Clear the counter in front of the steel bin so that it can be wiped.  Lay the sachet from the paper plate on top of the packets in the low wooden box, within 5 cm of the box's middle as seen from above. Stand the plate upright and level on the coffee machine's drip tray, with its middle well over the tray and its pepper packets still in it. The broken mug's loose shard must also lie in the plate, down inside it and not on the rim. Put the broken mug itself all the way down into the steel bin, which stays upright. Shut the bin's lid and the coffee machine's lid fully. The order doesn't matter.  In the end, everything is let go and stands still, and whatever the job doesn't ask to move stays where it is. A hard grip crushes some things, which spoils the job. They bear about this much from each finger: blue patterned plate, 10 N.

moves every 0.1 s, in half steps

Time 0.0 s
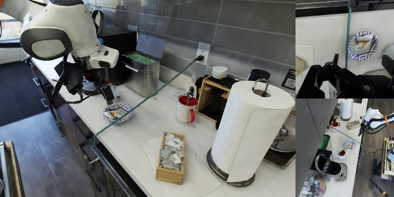C532 R460587387508595529440481577088e360479315

R500510527491498501480
R501518556484496504480
R503522569477496506482
R507528581471494508492
R509534585467494509500
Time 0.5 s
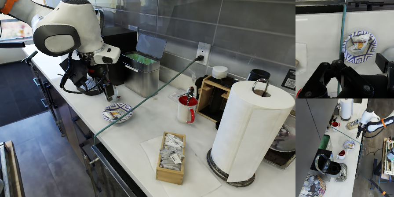C532 R458590396506597523438486577068e364479320

R512532572469496508500
R514542571471498508500
R514546564476498507500
R514546557479498505500
R514546544484500504500
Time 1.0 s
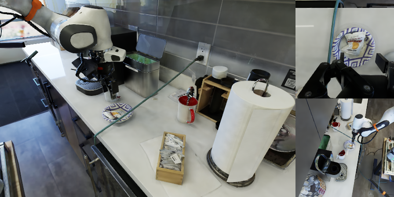C532 R458599410502600508435495576068e376481334

R511542532486500505500
R510534520488500504500
R509526516490500503500
R507520513491500501500
R505516511491500501500
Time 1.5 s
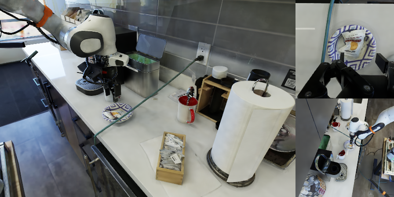C532 R459605414500600504435497576068e381483341

R504514509493502500500
R504514509493502500500
R504514509493500500500
R506510508494500499500
R506506505
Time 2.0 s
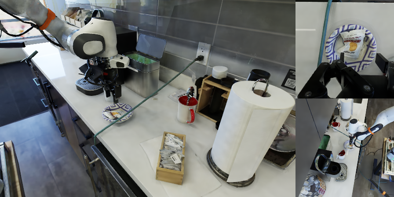C532 R459608415500600502435498576068e383484343

R505502504
R507500503
R507498503
R504498502
hold
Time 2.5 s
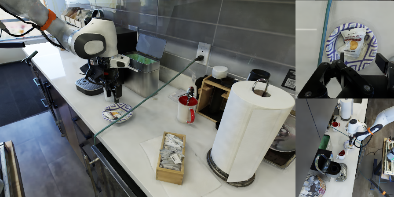C532 R460608416501600501435500576068e384485344

hold
hold
hold
hold
hold
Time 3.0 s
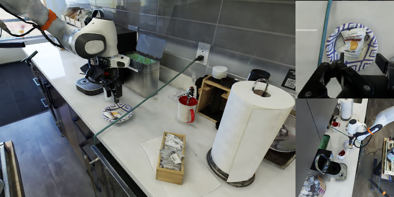C532 R460608416500600500435500576068e384485344

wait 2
R498526497500498500500
R497554492500496500500
R496576491500492500500
R499586491502490499500
R499570491502490499500
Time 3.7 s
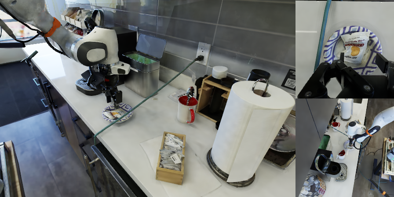C532 R459616415499600499434500575068e387486347

R500556493503492498500
R501546494503494498500
R502530496505496497500
R502528496505496497500
R501528494505496497500
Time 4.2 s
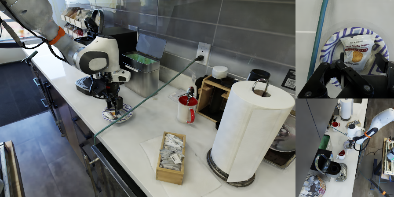C532 R459624415499600498433501574068e390489350

R501528494505496497500
R501524494505496497500
R501522494503496498500
R501522494503496498500
R501522494505496497500
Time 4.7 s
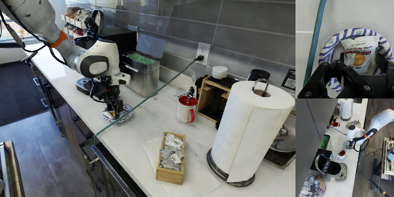C532 R459628415499600498433501574068e392490352

R502524496505496497500
R501522494505496497500
R501516494503496498500
R500510493503496498500
R501506494503496498500
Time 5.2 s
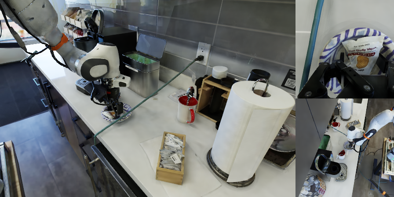C532 R459631415499600498433501574068e393491353

R501504494505496497500
R501504494505496497500
R500504493
R500502493
R500498493
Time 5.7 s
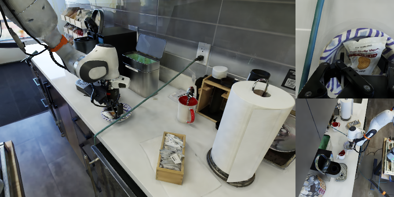C532 R459632415500600499432501573068e393491353

R499496496
R499494498
R497494500
R497494500
R497494500
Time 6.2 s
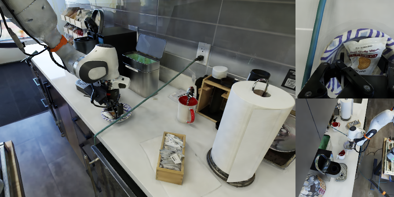C532 R459632414501600500431501573068e393491353

R498496501
hold
hold
hold
hold
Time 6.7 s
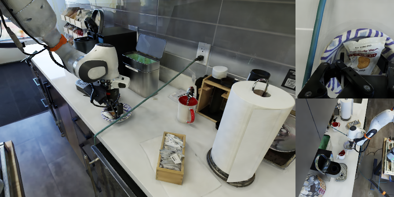C532 R459631414501600500432500573068e393491352

R498502501498500501460
R498502501498500501460
R498500501498500501460
R498502501498500501460
R497502500498500501460
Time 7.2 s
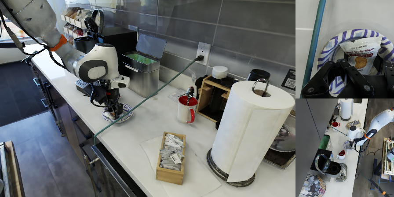C532 R459631414501600500432500573054e393491352

R497502500498500501460
R497502500498500501460
hold
hold
hold
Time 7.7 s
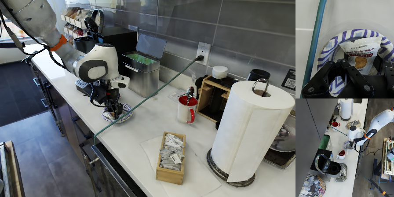C532 R459631414500600500432500573054e392491352

hold
R501480502
R501460502
R509422496
R519386492
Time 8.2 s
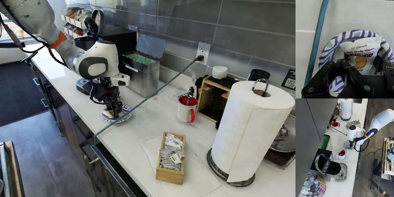C532 R458628414499600499432500573054e392490351

R526356484
R531340478
R542342465
R551348454
R562384443503490498490
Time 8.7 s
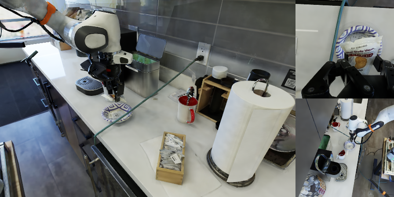C532 R464600409499600499432500573054e382483340

R571416437502482496490
R573444438502478496490
R576470438500474497490
R579484438500472497490
R582492436500472497490
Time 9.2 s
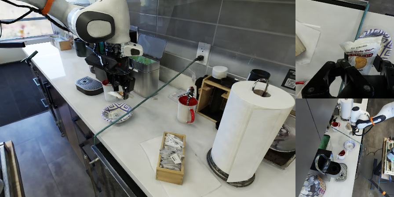C532 R475591396499600499422500562054e381482335

R566496458500480497490
R569502458502480499490
R573504458502478499490
R583506448502474499490
R570504460502482499490
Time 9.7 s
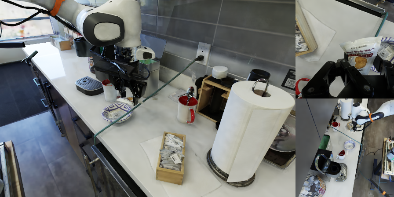C532 R483591387499600499414499551054e384483335

R573506458503482498490
R576506455502478496490
R585506447502476496490
R572506460502482496490
R576508458500482497490
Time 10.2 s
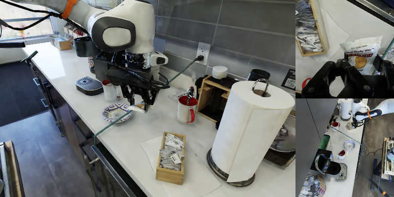C532 R493592376499600499408499540054e389485336

R581510455500480497490
R586510445502476499490
R573508458503482498490
R575512454503480498490
R578516451500476497490
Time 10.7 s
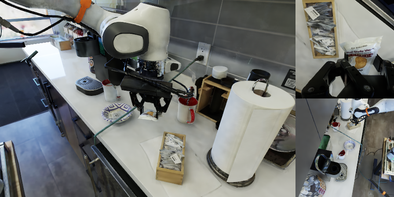C532 R504594366499600500404499526054e396488337

R586520445500472497490
R588536441500478497490
R590550443500484497490
R585558447500490497490
R569544465502494496490
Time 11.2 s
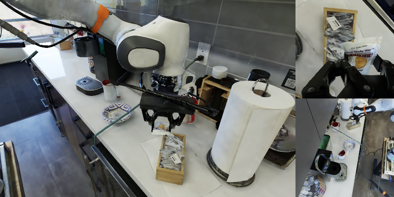C532 R513601356497600499401497515054e404492338

R561546478501496494490
R554546486501498492490
R551546488501498492490
R548544488501500492490
R545538487501500492490
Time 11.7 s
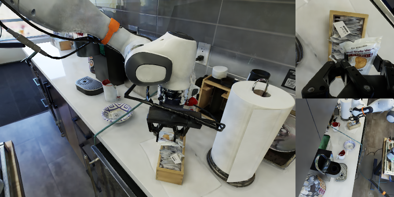C532 R517608353496600499401497513054e410496339

R542526490501500492490
R537522493504500492490
R535520494504500492490
R534520496503500490490
R534522496501500492490
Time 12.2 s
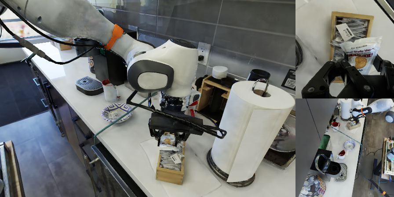C532 R518613352496600499401497513054e412498339

R532524497501500492490
R530522498501500492490
R530516498501500492490
R529512499503500493490
R529506499504500492490
